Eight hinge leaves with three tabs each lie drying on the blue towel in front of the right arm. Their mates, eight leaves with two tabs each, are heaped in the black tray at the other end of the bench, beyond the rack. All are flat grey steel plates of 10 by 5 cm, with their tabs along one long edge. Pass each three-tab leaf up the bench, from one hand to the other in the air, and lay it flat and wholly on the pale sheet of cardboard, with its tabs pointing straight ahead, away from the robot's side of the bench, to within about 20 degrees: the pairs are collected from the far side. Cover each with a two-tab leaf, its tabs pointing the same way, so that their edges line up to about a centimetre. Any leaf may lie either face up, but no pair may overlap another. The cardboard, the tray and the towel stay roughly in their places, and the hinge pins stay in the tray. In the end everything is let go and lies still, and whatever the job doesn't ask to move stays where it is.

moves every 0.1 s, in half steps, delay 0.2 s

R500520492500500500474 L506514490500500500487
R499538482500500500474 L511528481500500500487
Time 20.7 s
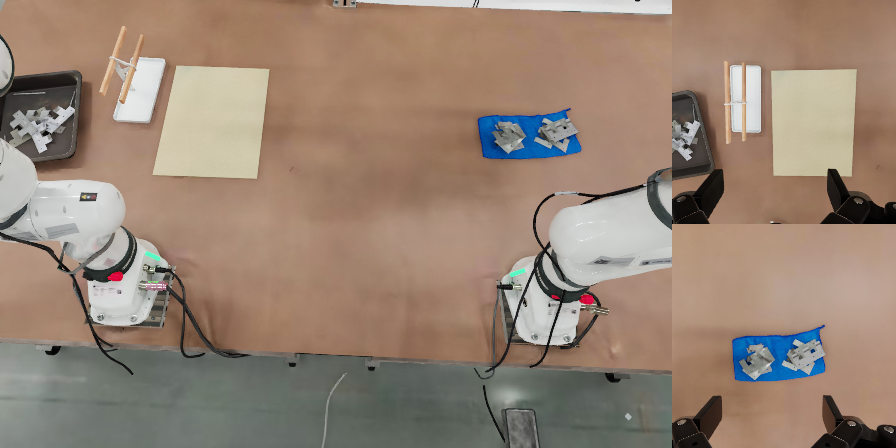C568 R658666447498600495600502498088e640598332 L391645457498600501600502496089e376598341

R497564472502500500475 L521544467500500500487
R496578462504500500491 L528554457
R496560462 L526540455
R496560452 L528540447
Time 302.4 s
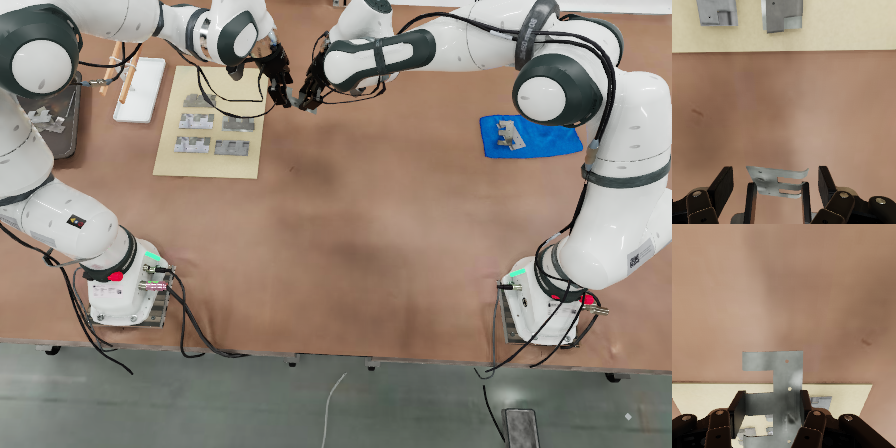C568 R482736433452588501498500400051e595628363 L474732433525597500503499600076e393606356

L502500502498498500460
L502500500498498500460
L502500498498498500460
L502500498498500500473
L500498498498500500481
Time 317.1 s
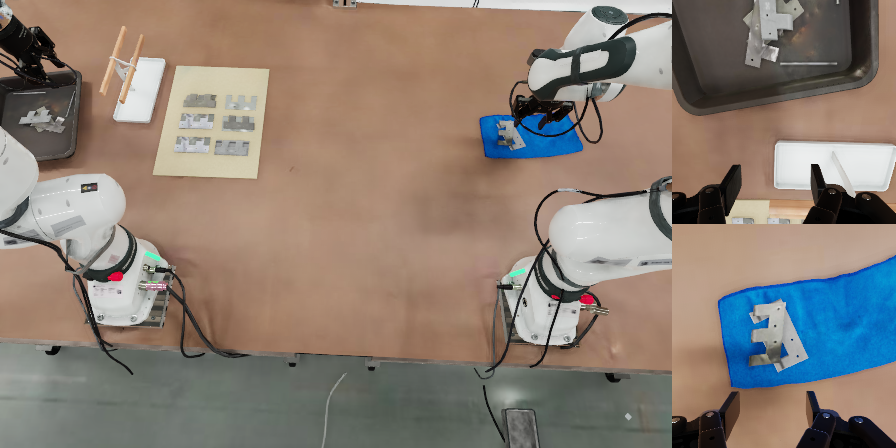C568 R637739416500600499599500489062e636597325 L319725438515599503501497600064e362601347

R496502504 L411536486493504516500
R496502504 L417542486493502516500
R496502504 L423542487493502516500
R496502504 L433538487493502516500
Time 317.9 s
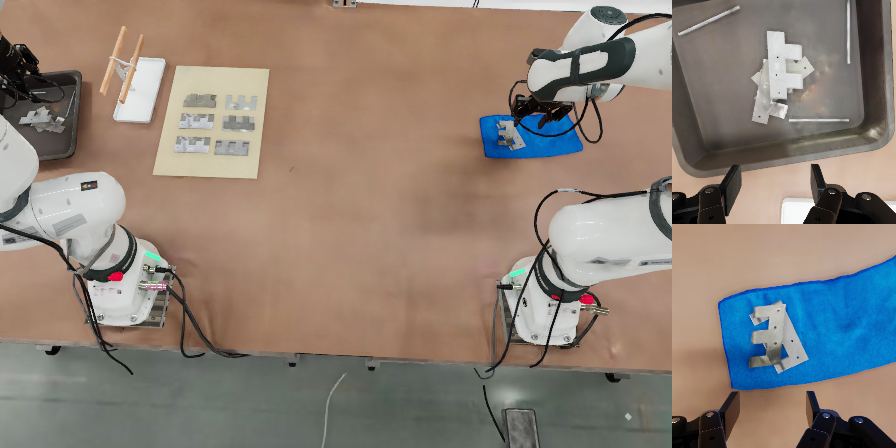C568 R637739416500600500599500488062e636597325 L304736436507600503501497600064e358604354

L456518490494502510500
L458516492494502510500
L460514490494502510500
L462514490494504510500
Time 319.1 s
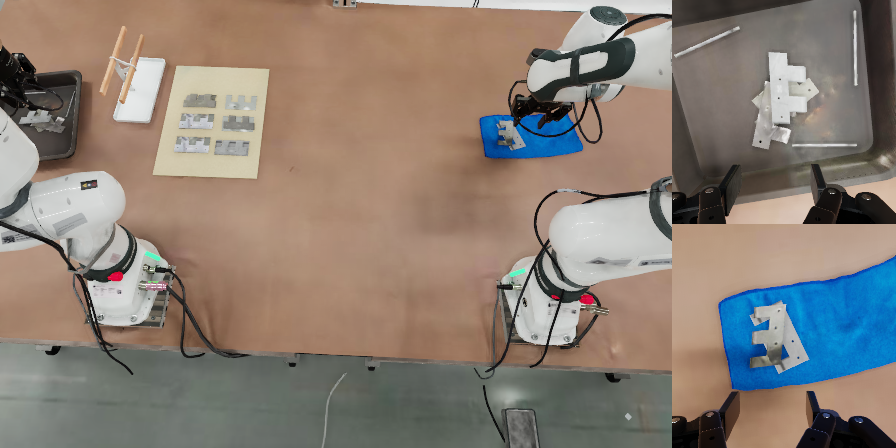C568 R636739416500600500599500488062e636597325 L298741436503600503501497600064e356606358

L476500491494502506500
L476500491494502506500
L476500491494502506500
L480500493494502506500
L486500497494500504500
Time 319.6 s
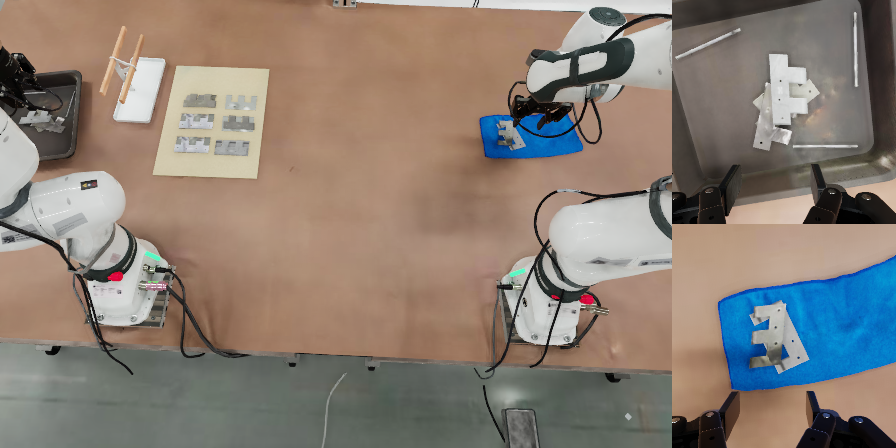C568 R636740416500600500599500488062e636597325 L297741435502600502502498600064e356606358

L494500498
hold
hold
hold
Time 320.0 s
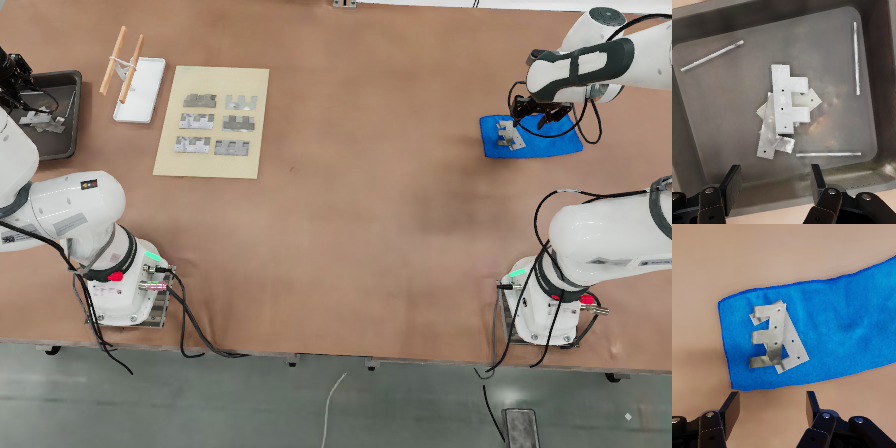C568 R636740416500600500599500488062e636597325 L295741435500600501504499600064e355606358

hold
hold
L504498500
hold
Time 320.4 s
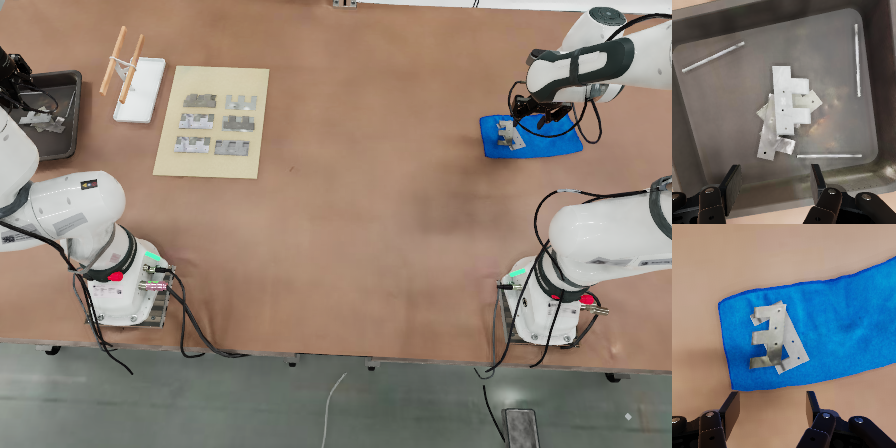C568 R636739417500600500599500488062e636597325 L295741435500600500503500600064e355606359

hold
hold
hold
R499510514 L492512508496500496500
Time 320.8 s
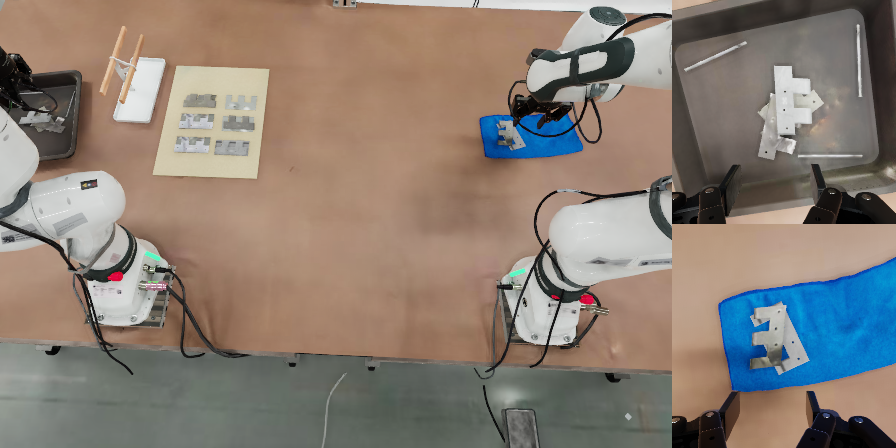C568 R636739417500600500599500488062e636597326 L295741434500600499502501600064e355607360

R495520528 L483524517492500494500
R492540548 L467540529488500493500
R489556563 L456556538486498491500
R487574563 L456572538483498489500
R489586557 L462580536483498487500
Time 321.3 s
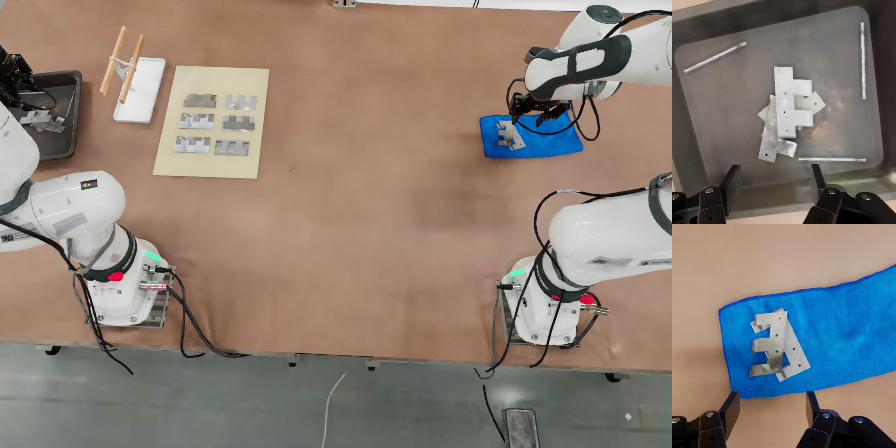C568 R636743422501600500599499488062e636599334 L291745436502600492502508600064e352612366

R492568538 L477562529489498488500
R493562526 L491558524495498488500
R497554518 L501550518499498488500
R499538512 L507536514501496488500
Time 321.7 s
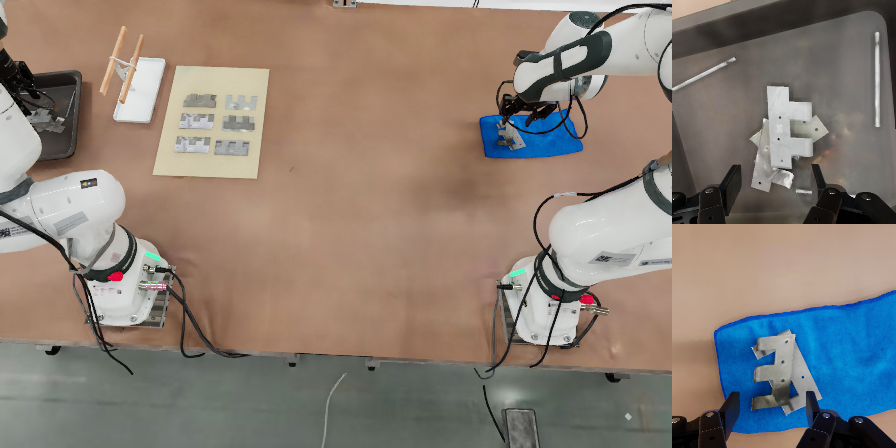C568 R635754428500600499599500488062e637603346 L286756438504598482503517598064e348620375

R498536506 L511530512504496490500
R498532504 L511526512506498492500
R498530504 L513524511508498492500
R500520504 L513518511510498492500
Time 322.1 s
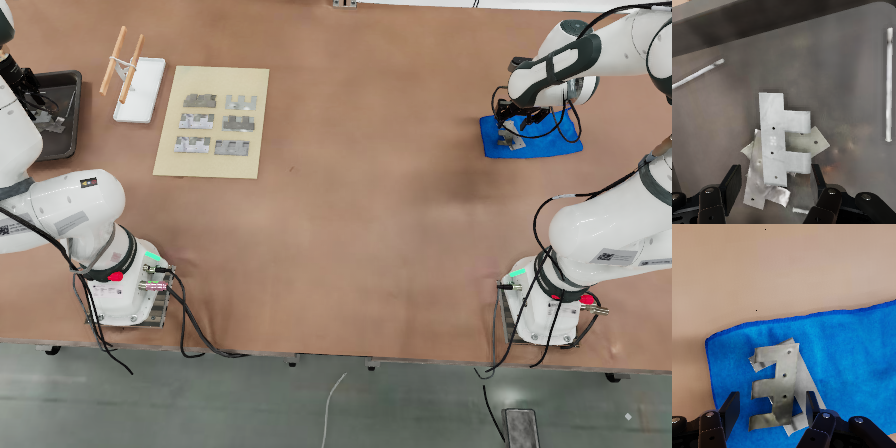C568 R635760428500600499599500488062e638605352 L286761438505598480503520598064e346624379

R500518504 L511518514510496492500
R500516504 L509518514510496494500
R500516502 L507518514510498494500
R498516502 L507520516512498493500
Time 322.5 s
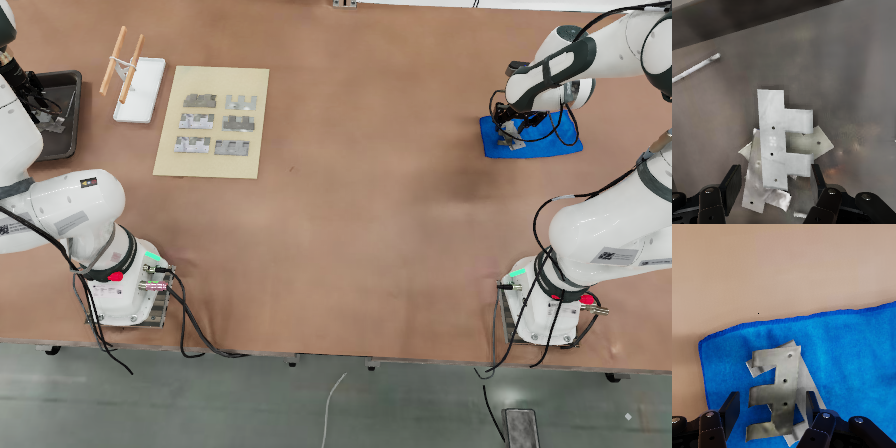C568 R635763429500600499599500488062e638607354 L287763437506598479503521598064e346625380

R498516502 L507520516512498493500
R500514502 L507518516512498493500
R500512502 L507514514512498493500
R500508502 L507510514510498494500
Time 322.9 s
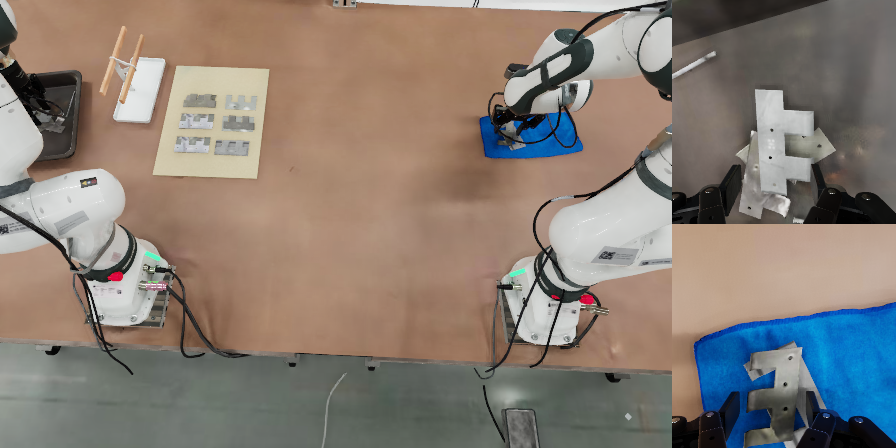C568 R634765428500600499599500488062e638608356 L287765437507598479502520598064e346626380

R500504502 L507510512510498494500
L507510512510498494500
L507510512510498494500
L507510512510498494500
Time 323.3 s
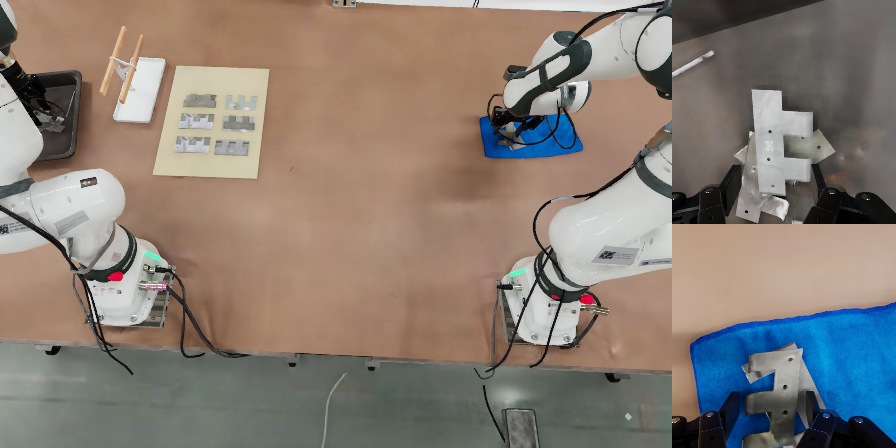C568 R634766429500600499599500488062e638608357 L287765437507598480502520598064e345626380

L507510512510498494500
L506508510508500496500
L504504508506500498500
L504498504
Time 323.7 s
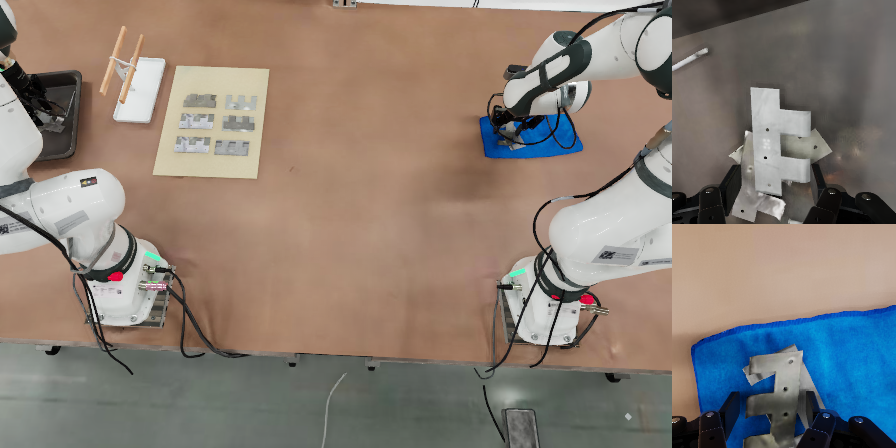C568 R634766429500600500599500488062e638609357 L287766438509598482502518598064e345627380

L504498504
L504498502
L504498502
L504498502
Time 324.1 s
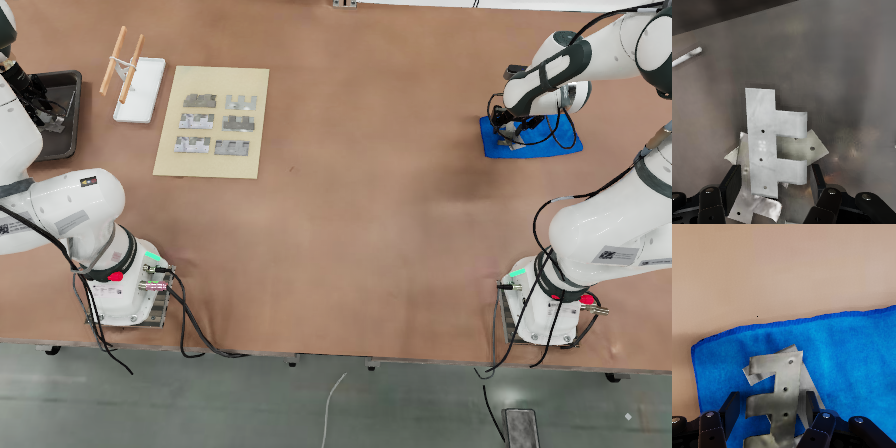C568 R634766429500600500599500488062e638609357 L287766439509598483502517599064e345627380

L504498502
L504496500
L504496498
L504496498
L504496498
R500498500500498500469 L504496498500500500469
R500498500500498500469 L504496498500500500469
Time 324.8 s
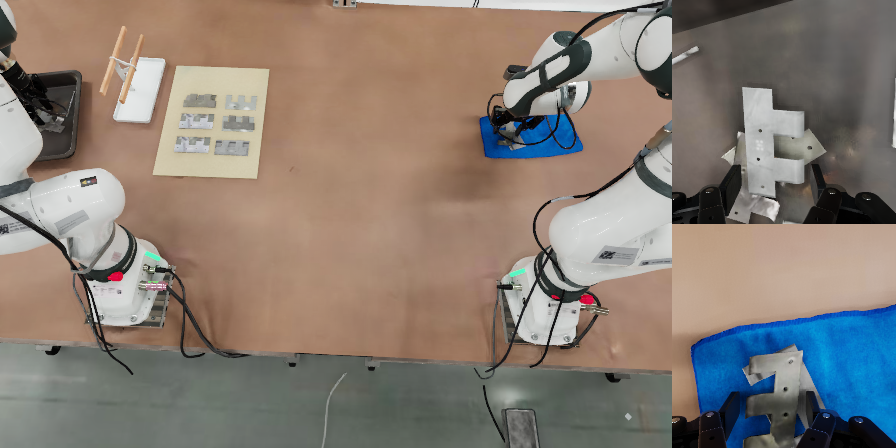C568 R634766429500600500599500488062e638609357 L288766439509598484502516599064e345627380

R500498500500500500470 L502496496500500500469
R500498500500500500481 L504500492500500498481
R500498500500500500481 L504500492500500498481
R500498500500500500481 L504500492500500498481
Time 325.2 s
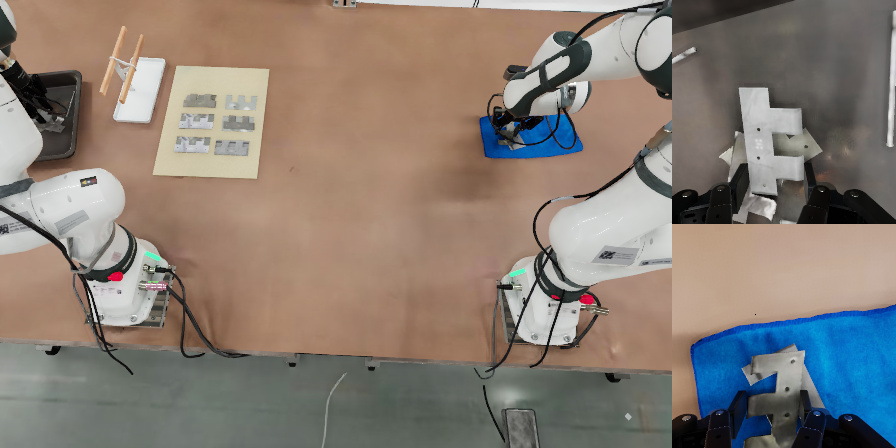C568 R635766429500600500599500488051e638609357 L287766440509598484502516599052e345627380

L504498492
L504498492
L504498492
L504498492
R500488500 L504488492
R500476500 L504476492
R498458500 L506458492
R498440498 L506440492
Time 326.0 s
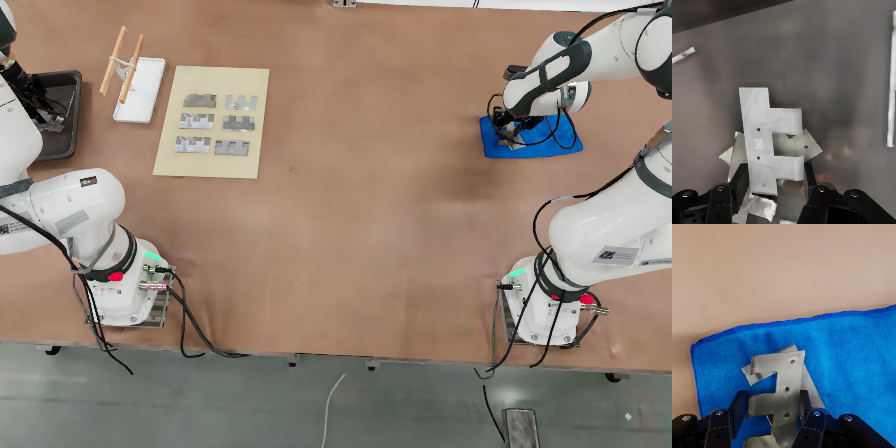C568 R635766429500600500599500488051e638608356 L287766440509598485502515599052e345626380

R494420496 L510418492
R488406493 L516404489
R480404491 L521402487
R473406489 L525404483
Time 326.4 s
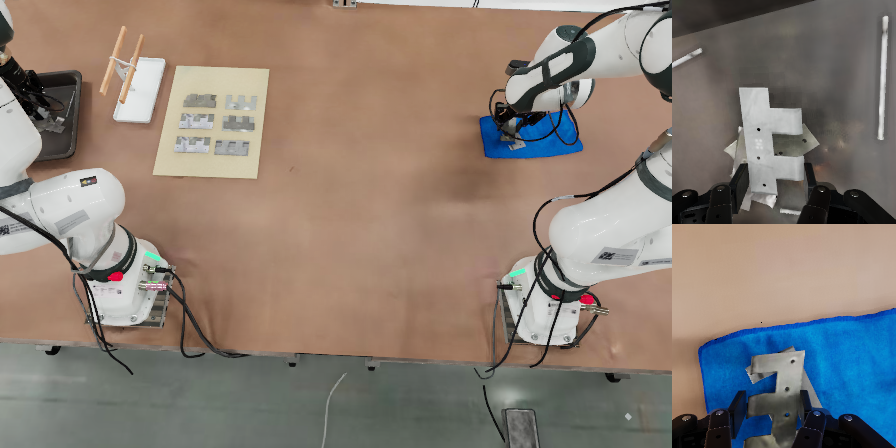C568 R635758430501600501599499488051e637605351 L288758441510598486502514599052e346623377

R475432487 L521430479494502504490
R481456485 L517454477494502504490
R487478483 L509472478492502506490
R489488484496502504490 L505482478492502506490
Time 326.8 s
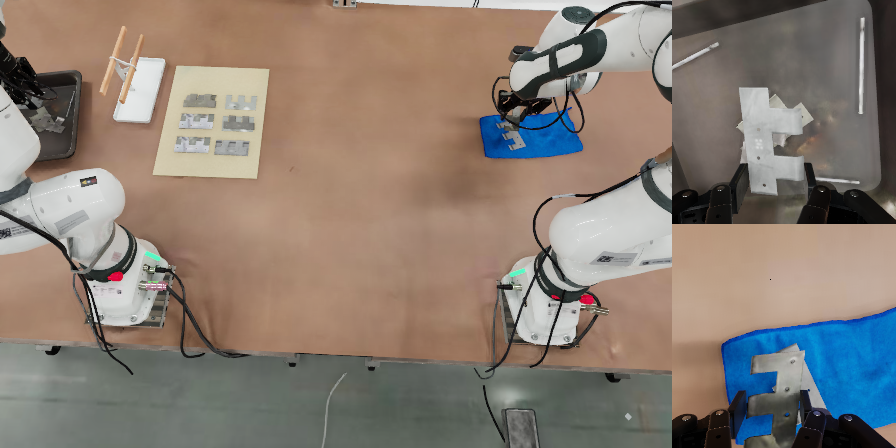C568 R633749431502600501599498489051e637602345 L291750442512599488502512599052e347619374

R489490484496502504490 L501482480492500506490
R489490488496502504490 L499482482492500506490
R490488490 L499480482492500506490
R490488490 L499480482492500506490
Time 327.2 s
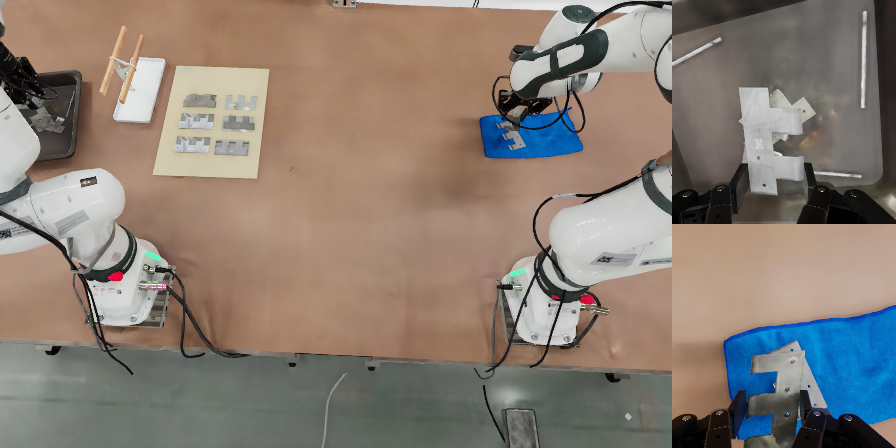C568 R633749430502600501599498489051e636602344 L291751441512598487502513599052e348618373

R490488490 L499480482492502506490
R490488490 L499480482492502506490
R490488490 L499480482492502506490
R490488492 L499480482492502506490
R494488496 L499480482492502506490
R498490498 L499480486494500506490
R502492500 L502484490496498504490
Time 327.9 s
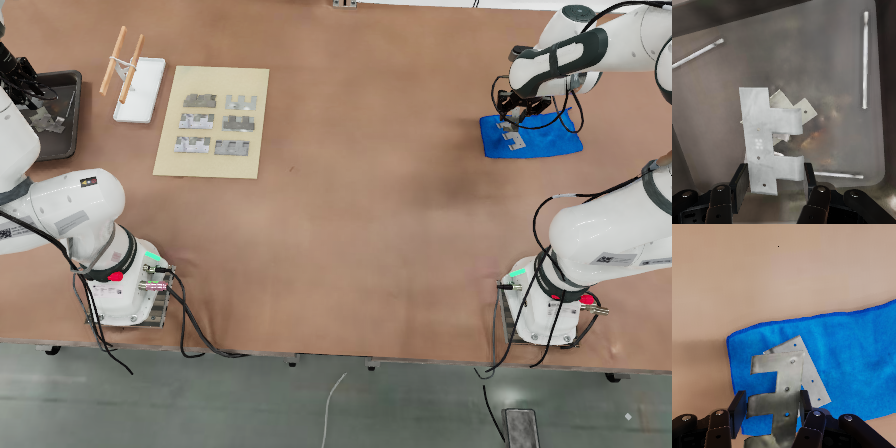C568 R631749429501600499599499487051e636602343 L291750440511598486503514599052e348618373

R502496500 L502490494
R502496500 L502496494
L500498494
L500498496
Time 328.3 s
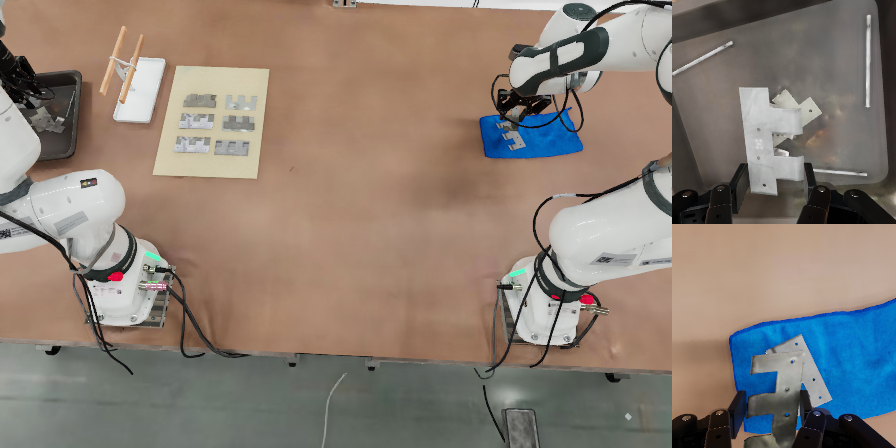C568 R631748429501600499599499487051e636601342 L291748439510598485503515599052e349617373

hold
hold
hold
hold
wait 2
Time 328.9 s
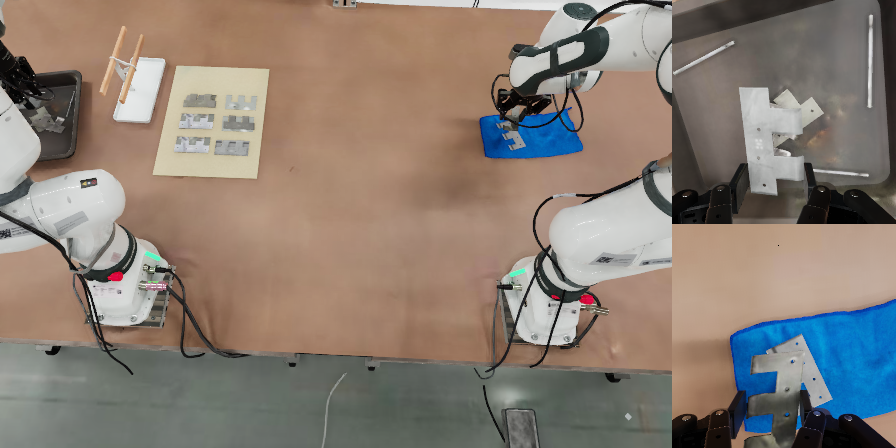C568 R631748429500600499599500488051e636601342 L291748439510598484502516599052e349617372

hold
hold
hold
hold
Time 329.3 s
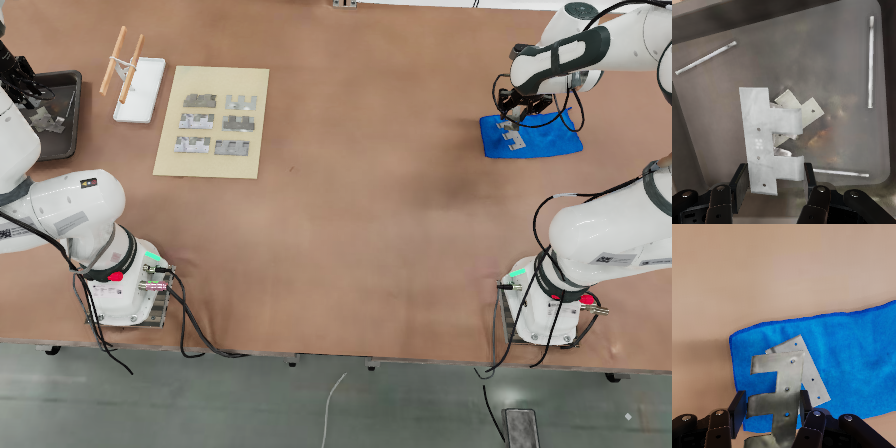C568 R631748429500600499599500488051e636601342 L291748439510598484502516599052e350616372

R486490499500508506490 L524486503
R474476499501516514490 L548470506502502502490
R464464500501522518490 L572456509
R462454502499524518490 L584446508
R468456501499522516490 L576450505
R464458504499522516490 L574450503504500502490
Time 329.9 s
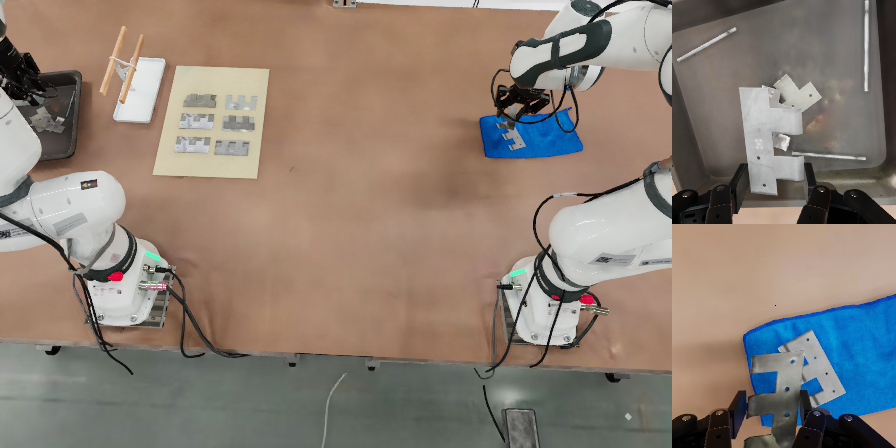C568 R626743429490600500597509477051e636600339 L301742441508598484502516599052e354613368

R460462506499524518490 L574452503
R462468508497524516490 L570458503
R460470510495524518490 L574456505504502500490
R456470512495526518490 L576454507
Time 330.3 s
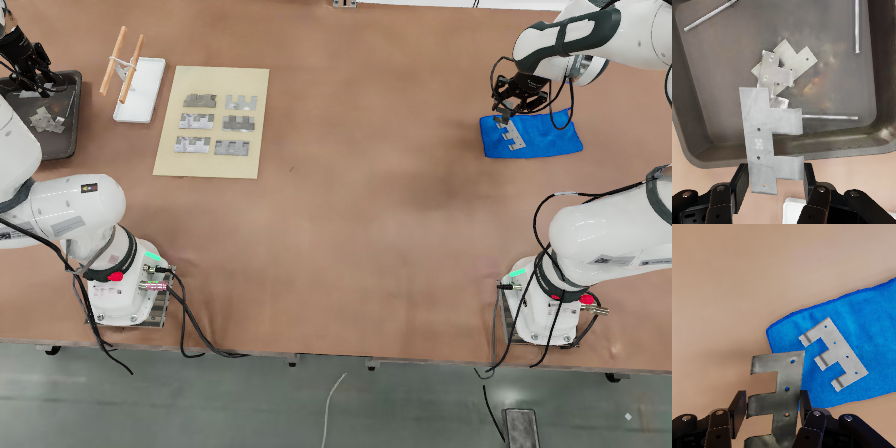C568 R620738428482598500593517467051e635599335 L310736441508599485502515599052e358608363

R457472514495526516490 L570456507
R453474514493526516490 L574454509504502502490
R449474514491528518490 L577454511
R451478514491528516490 L572458509
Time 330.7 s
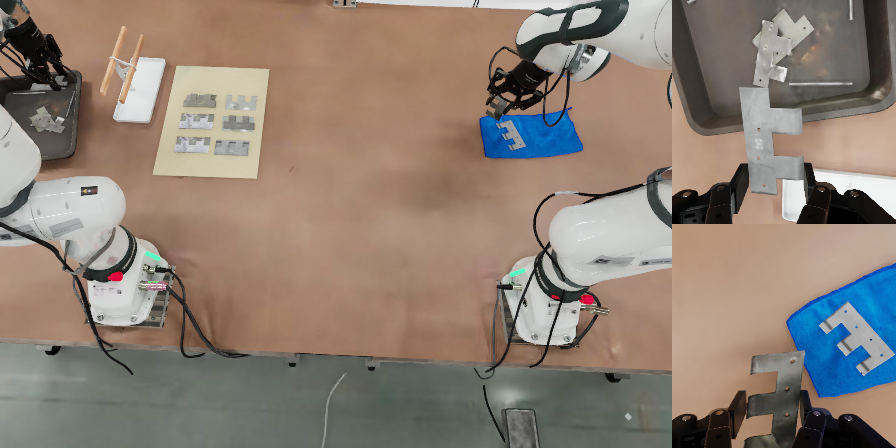C568 R614734429472596500587525457051e635598333 L321730442507599486503514599052e362605357

R449478516491528516490 L577460511504500502490
R445480516489530519490 L579462511
R447482516489528517490 L573466511504502502490
R445484516487528517490 L579466511
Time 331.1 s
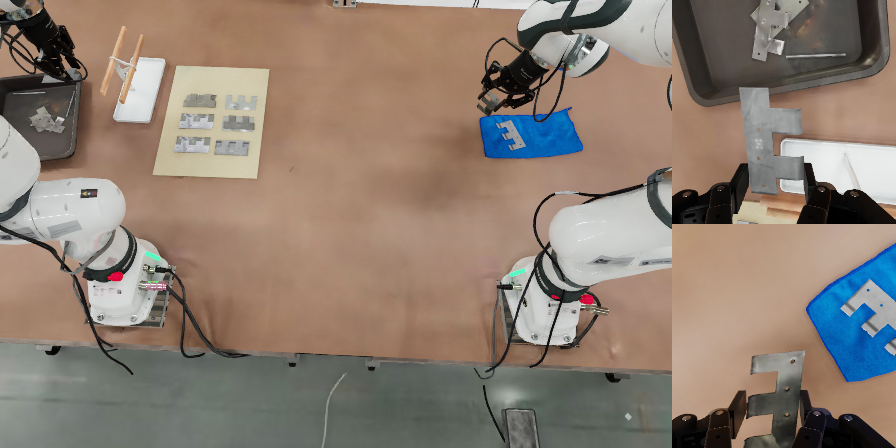C568 R606731429463593501578532447051e634598333 L333724443506599487503513599052e365602352

R443486517487530519490 L583468510
R447488516487528517490 L577470511504502502490
R445490518485528517490 L581474512
R443492521483528519490 L583476512
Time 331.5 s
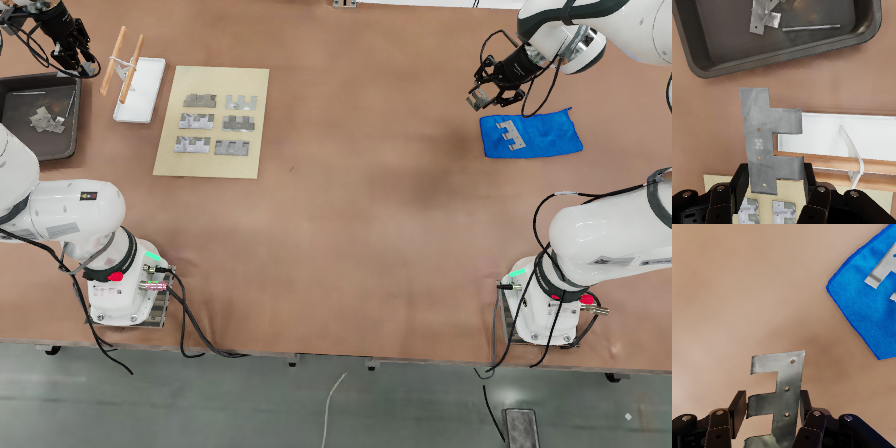C568 R597728430452588502567537436051e634598333 L347719445506599488504512599052e368600348

R445494520483526517490 L577480513504500502490
R445500522481526517490 L581484514
R441504525479526519490 L585488514504502502490
R445508526481524517490 L579490515
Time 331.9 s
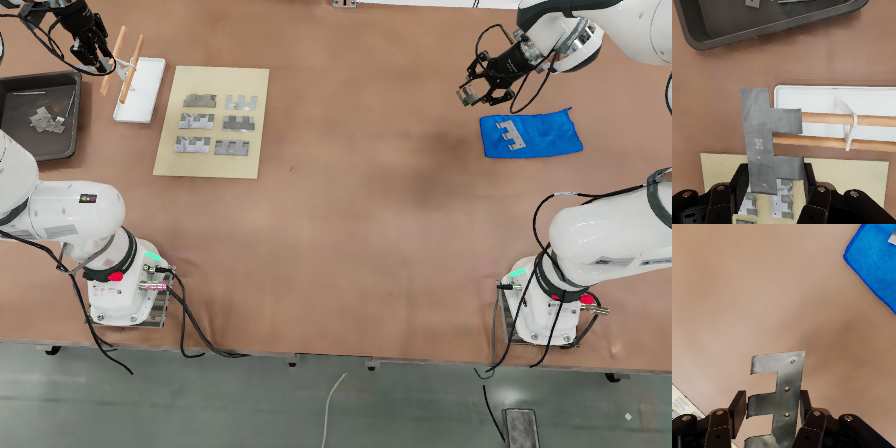C568 R591725430445584502557539428051e634598333 L358717445505599489504511599052e370599345

R443510527479524517490 L583496516506502502490
R441512529477524519490 L585502518506500502490
R445512526477524517490 L579506521506500500490
R443512529477524517490 L581512522508500500490
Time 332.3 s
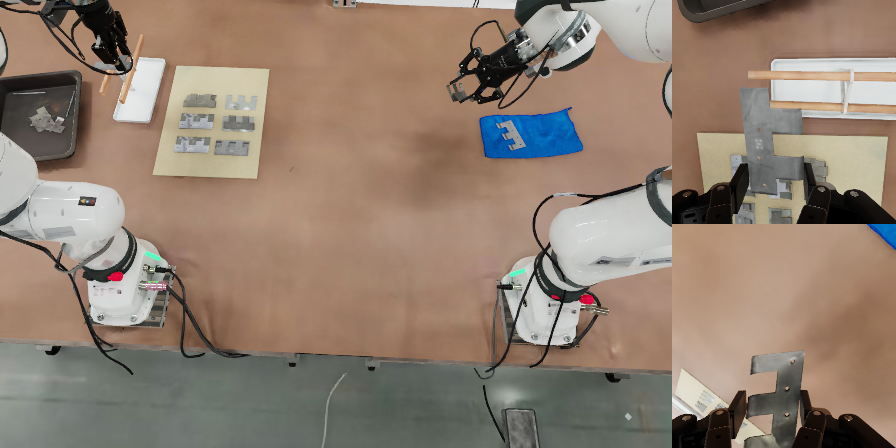C568 R582723431437577502545540420051e633599335 L371717446504599489505511599052e372599345

R441512529475524517490 L585518524508502500490
R445512526475522517490 L579522524506500500490
R443512527475522517490 L583530526506500500490
R441512527473522519490 L586536532
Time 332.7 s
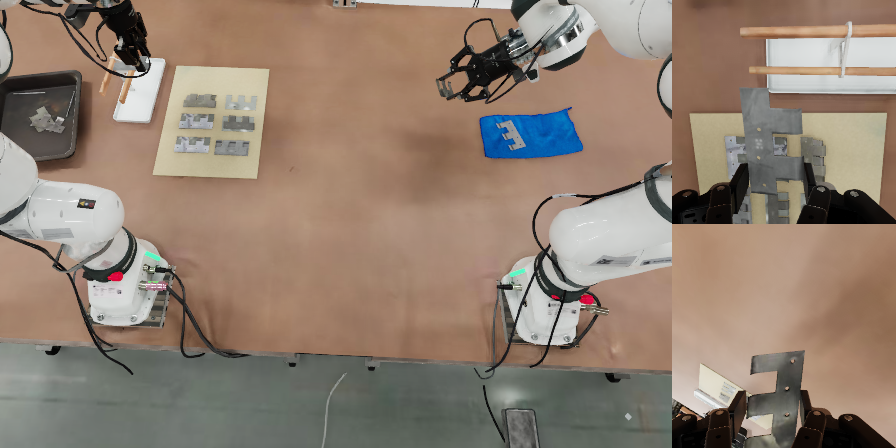C568 R574721433429571503534537413051e633600338 L383718446503600491505509599052e374599345

R445514524475520517490 L580540534
R443514525473520517490 L582548536504502500490
R441514527471520517490 L584554538
R445516524471518517490 L578552539506500500490
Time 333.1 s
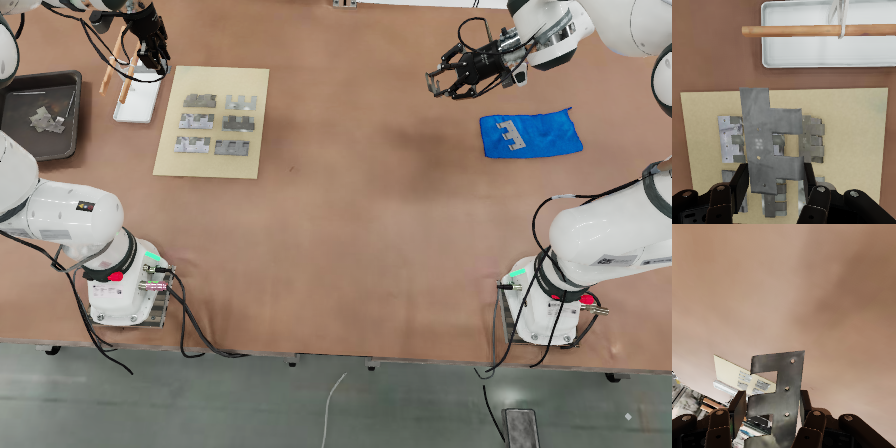C568 R566720434423563503523532408051e632601341 L395721447502600492505508600052e376600347

R443516527471518517490 L580556540
R441518527469518517490 L582558542
R445518524471516515490 L578554541504502500490
R443518525469516517490 L580558542
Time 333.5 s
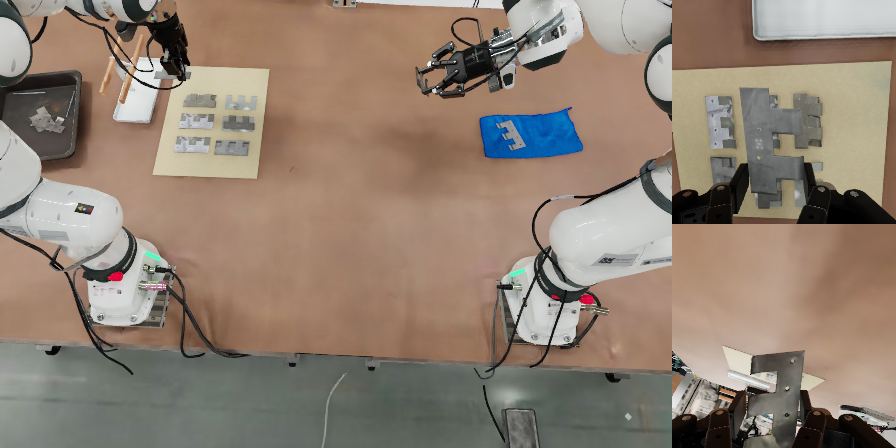C568 R557718435416554503512524404051e632603346 L407729447501600494506506600052e380602352

R441518525467516517490 L584562546
R445520524469514517490 L580558546504500500490
R443520525467514517490 L582564546
R441520525467514517490 L584568546
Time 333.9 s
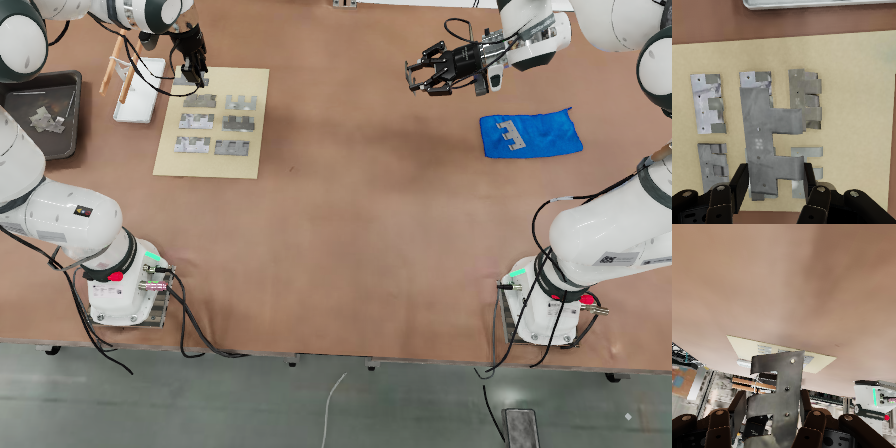C568 R549716437411545503504514401051e631605350 L417736448500600495507505600052e383604357

R445522522467512516490 L580566544504500498490
R439522523465512518490 L580572544
R435522523463512520490 L580576544504500498490
R445524522467510516490 L568566543
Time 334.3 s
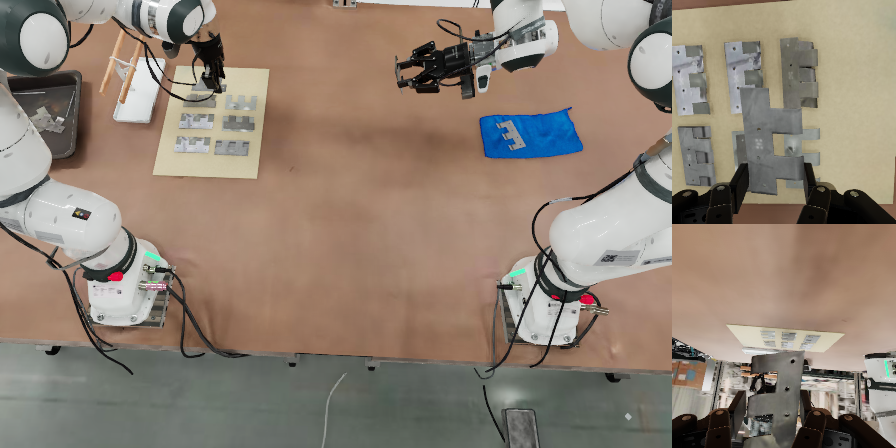C568 R543715438407537503499504400051e630607354 L426742449500600496507504600052e387607363

R439526523465510518490 L566572541
R431524525461510520490 L564576541504500498490
R423522523455510524490 L554582540
R417524524453508526490 L546586536
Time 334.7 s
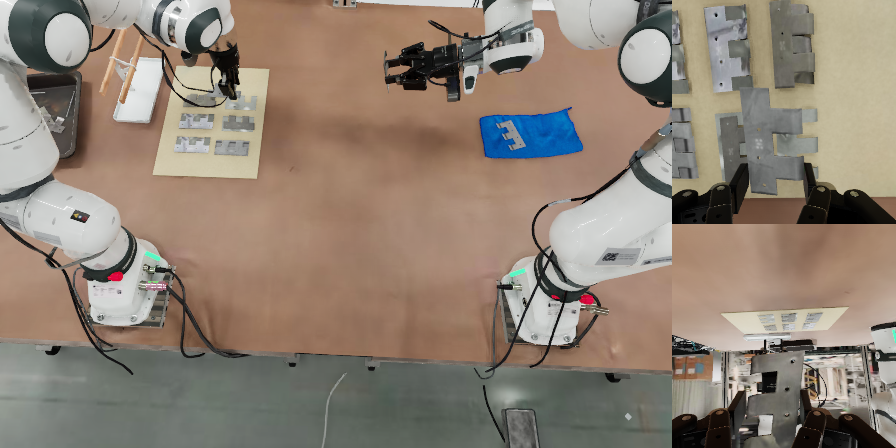C568 R534713439404527503494492400051e629610359 L434750451499600497508503600052e391612369

R419526524453506526490 L532576535
R425530525457504522490 L521564533
R441532523463504516490 L516548533
R451534520467502514490 L514536533
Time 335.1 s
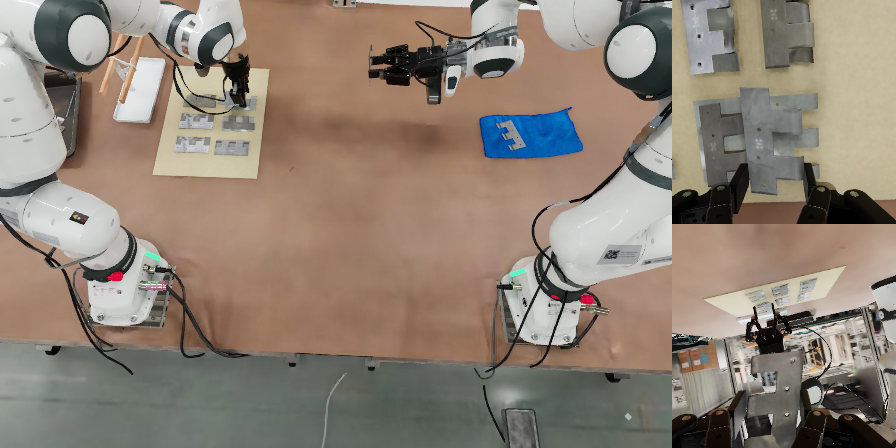C568 R523710441401513503494474404051e628615365 L438760451499600497509503600051e394616373

R457532518470502511490 L513530531
R463532516472500509490 L513528531
R467534514474500507490 L513528529
R468534511474500505490 L513528529
